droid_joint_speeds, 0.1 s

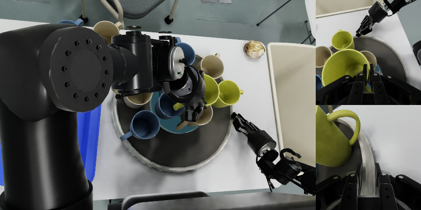R joints 11 -38 14 75 101 28 3, 308 -304 39, 74 19 -65, -12 -91 -40, 25. L joints -113 5 34 -86 -92 5 26, 294 -65 267, -10 -60 -79, -98 18 -2, 8. Camera 149 207 874, 21 -24 -95, 0 -97 24

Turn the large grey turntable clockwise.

[0.00, -0.03, 0.01, 0.03, 0.01, -0.01, 0.01, 0.76, 0.00, 0.00, 0.00, 0.00, 0.00, 0.00, 0.00, 1.00]
